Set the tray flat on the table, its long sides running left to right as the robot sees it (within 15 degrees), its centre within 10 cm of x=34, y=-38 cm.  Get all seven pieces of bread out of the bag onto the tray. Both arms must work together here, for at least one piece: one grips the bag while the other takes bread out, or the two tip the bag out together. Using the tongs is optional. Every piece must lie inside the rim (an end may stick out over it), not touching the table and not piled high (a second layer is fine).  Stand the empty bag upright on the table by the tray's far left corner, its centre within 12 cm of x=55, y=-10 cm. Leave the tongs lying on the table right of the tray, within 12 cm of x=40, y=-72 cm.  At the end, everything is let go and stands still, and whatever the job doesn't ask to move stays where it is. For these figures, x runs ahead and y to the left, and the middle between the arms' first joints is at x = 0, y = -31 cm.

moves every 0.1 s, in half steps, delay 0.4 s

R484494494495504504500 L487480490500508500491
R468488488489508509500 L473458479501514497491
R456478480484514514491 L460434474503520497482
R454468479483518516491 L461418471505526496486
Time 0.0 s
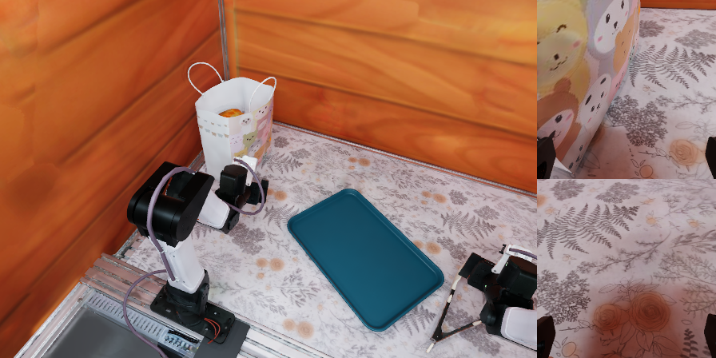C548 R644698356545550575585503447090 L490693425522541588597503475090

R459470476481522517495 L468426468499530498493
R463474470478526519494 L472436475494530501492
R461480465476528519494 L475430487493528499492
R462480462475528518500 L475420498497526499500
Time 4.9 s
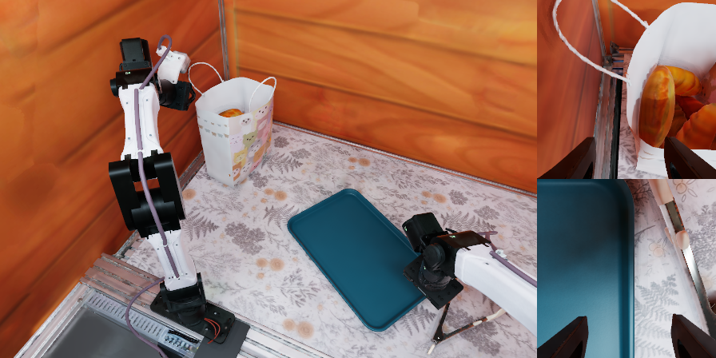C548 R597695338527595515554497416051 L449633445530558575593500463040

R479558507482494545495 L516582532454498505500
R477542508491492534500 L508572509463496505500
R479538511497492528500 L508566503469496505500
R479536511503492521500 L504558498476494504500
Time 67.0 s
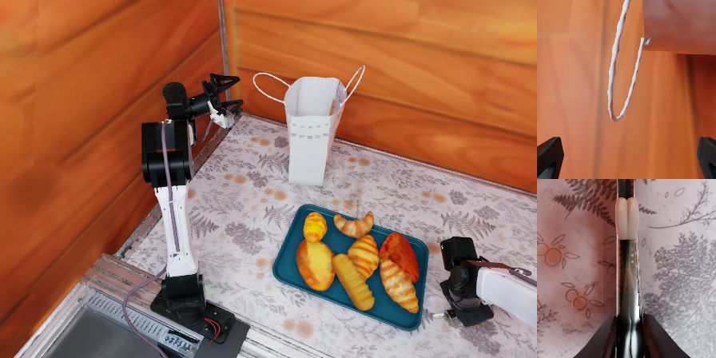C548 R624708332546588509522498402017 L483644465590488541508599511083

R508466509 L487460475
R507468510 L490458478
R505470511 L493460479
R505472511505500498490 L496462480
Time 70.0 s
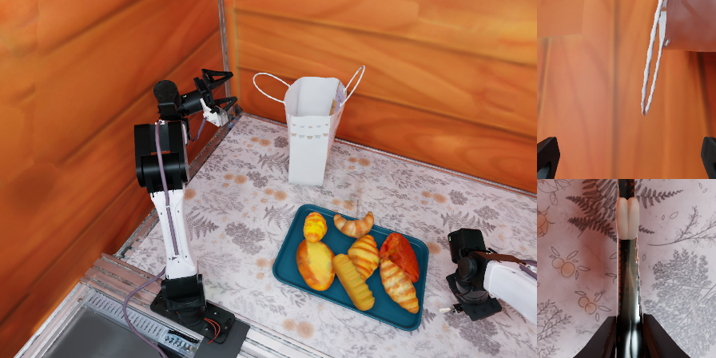C548 R626703333546588508522497403017 L479638460589487543508599515085

R544508526502442505490 L501504502
R544506535505438507490 L501504502
R542506541507434506490 L499504503
R543510544507432506490 L501504502
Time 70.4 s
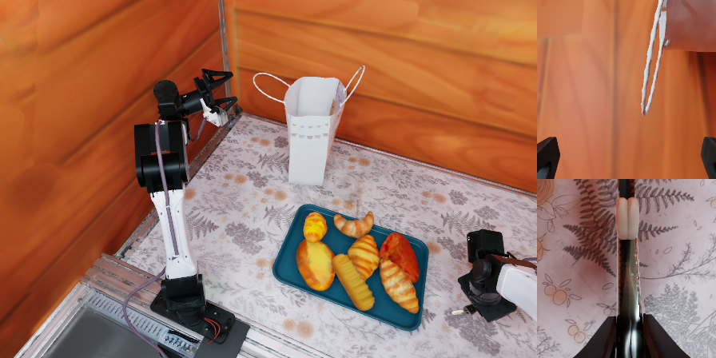C548 R634702333547588511530495405017 L479638460589487543508599515085

R544516546509432505490 L501504502
R538532547507442506490 L501504502
R533540551511450506490
R521534554513462505490
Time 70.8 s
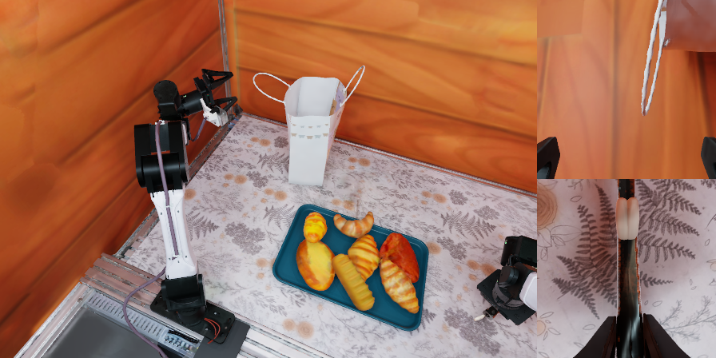C548 R646702334541589520554494416017 L479638460589487543508599515085

R517524554517474504490
R501518543513482505540
R490516533512486508540
R487516525510490509540
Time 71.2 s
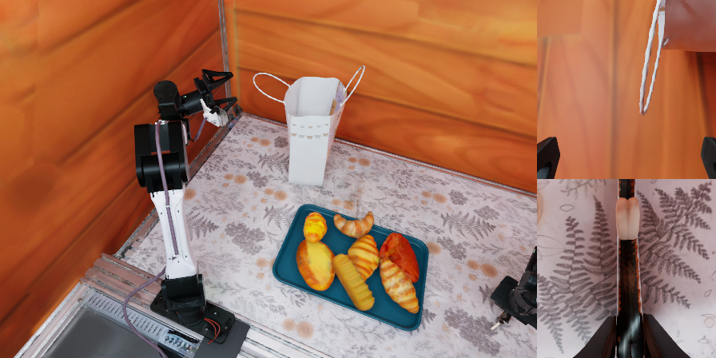C548 R652708334535590524568493427017 L479639461589487543508599514085

R489510525512490508518
R488510523510492507512
R487510521510492509500
R488510516508494508500
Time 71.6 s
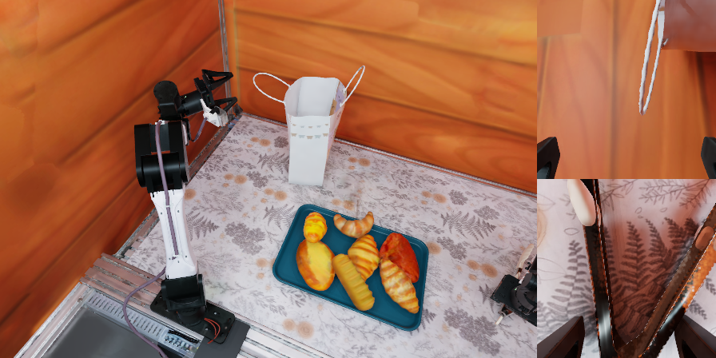C548 R655709337535590528572494431058 L479639461589487543508599514085

R490508511507496506500
R493506505
R494506501
R494506496
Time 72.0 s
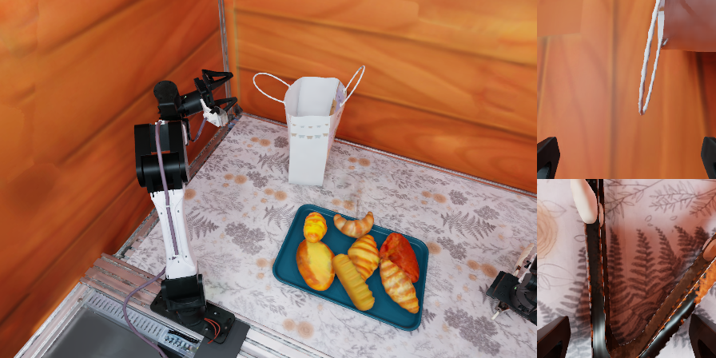C548 R654710339532589532574497433072 L479639461589487543508599514085

R496506495
R498504496
R497484493498496501500
R493466488497492499500
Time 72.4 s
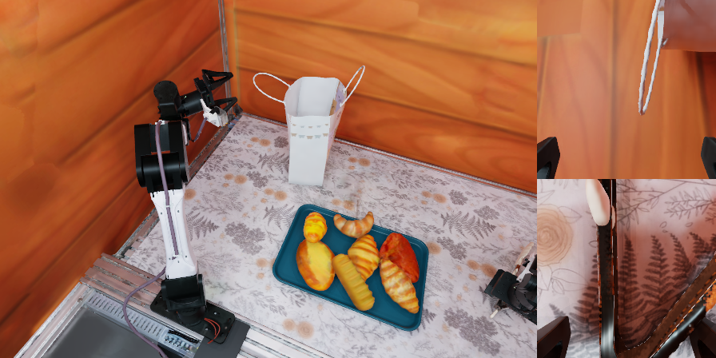C548 R654710341531589535575500434072 L479639461589487543508599514085

R482424479497478499508
R471382473497468499508
R459362481499458498508
R448364492497450499500
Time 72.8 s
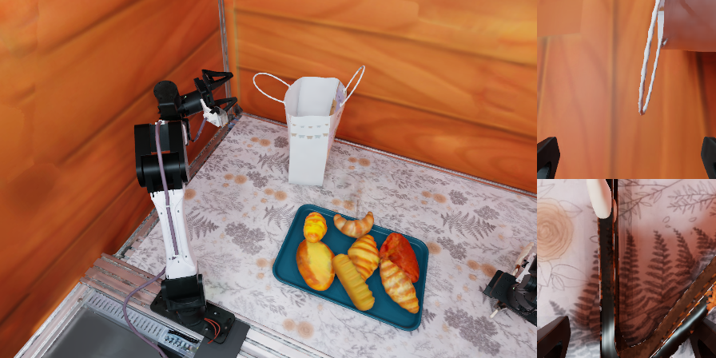C548 R653711340530589534575500434072 L479639461589487543508599514085

R432396499492446501500
R419420505488442503500
R411436517489440505500
R408438525493440503500
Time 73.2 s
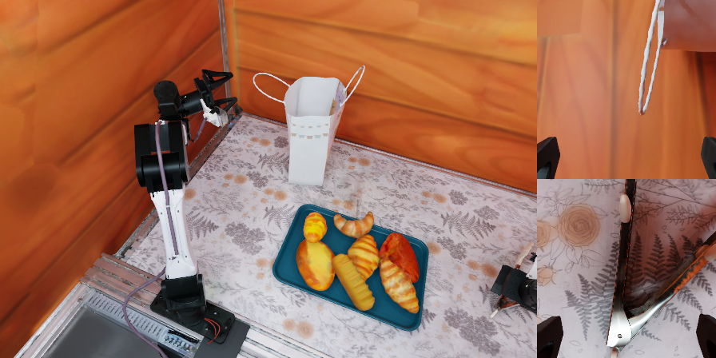C548 R651696339527588540583499445082 L479639461589487543508599514085

R411438532496442502500
R413444536496442500500
R412452539496442500500
R413464540494444501500
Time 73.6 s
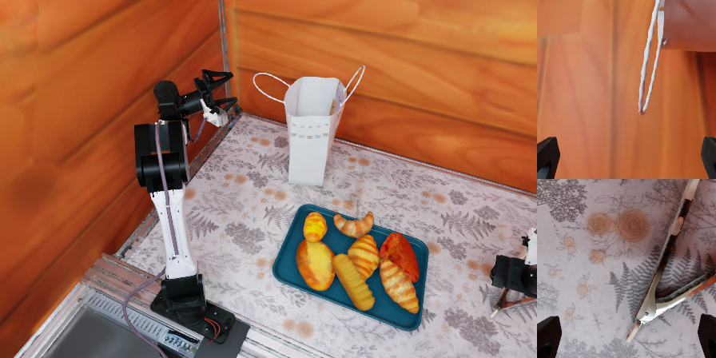C548 R640684342514589543596498472083 L479639461589487543508599514085

R436476524493460503500
R436478524495460502495
R431476528495458502495
R437478525496464502500
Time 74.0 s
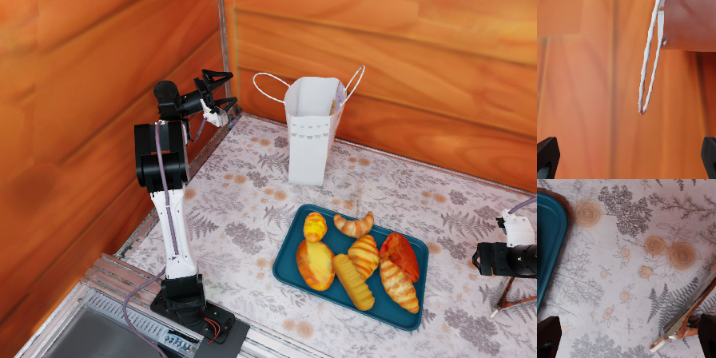C548 R630678349504589545600497497083 L479639461589487543508599514085

R430480530496462502500
R429484531496460502500
R433484532496464502500
R429488533496462502500
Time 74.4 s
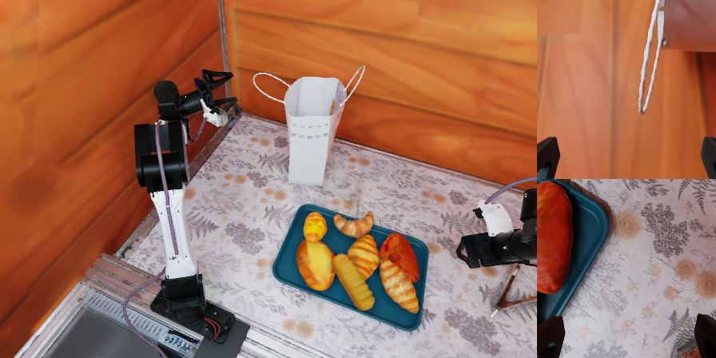C548 R620676356494590543598498520079 L479639461589487543508599514085

R427490532496462502500
R429490531496464502500
R425494533496462502500
R423496534496462502500
